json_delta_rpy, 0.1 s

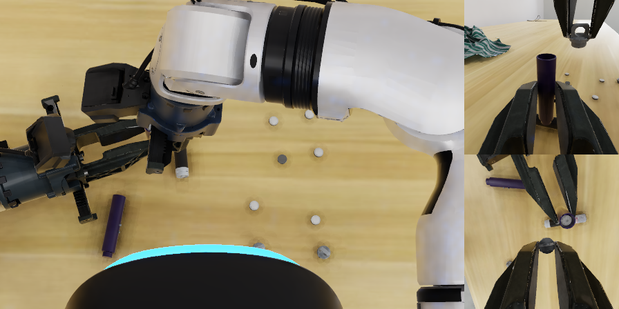R 242 48 114, -2 17 -99, 100 -6 -3, 11. L 257 70 69, 33 -95 0, -95 -33 1, 12. Camera 0 1 842, 30 -1 -95, 1 -100 1

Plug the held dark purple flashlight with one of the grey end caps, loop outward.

{"right": {"position": {"x": 3.1, "y": 0.4, "z": 0.1}, "grip": 0.07}, "left": {"grip": 0.00}}
